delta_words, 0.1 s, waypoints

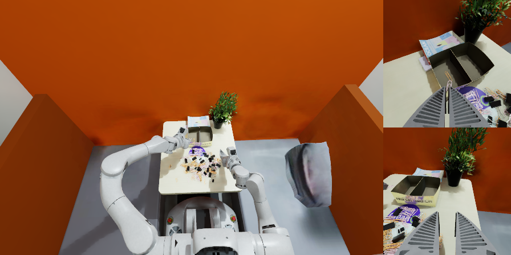R 197 1112 676, -11 57 81, 99 0 14, 35. L -41 1129 773, 28 76 59, 90 1 -44, 5. Camera 1238, -1 79 62, 100 1 0

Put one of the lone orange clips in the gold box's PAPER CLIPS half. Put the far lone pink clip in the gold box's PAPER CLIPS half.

R right 28 near 18 tipaway 1 open 1 L right 11 up 2 away 13 tipaway 1 ccw 5 close 3
